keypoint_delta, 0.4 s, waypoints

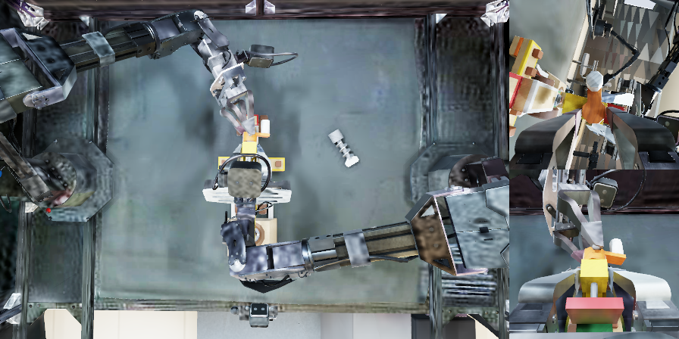R -21 529 54, 2 48 88, 100 0 -2, 27. L -23 536 99, 46 15 -88, 26 -97 -2, 25. Camera 700, -2 100 4, 100 2 0

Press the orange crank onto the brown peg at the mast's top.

R497497518532491505479492505 L505503480483525495496477495
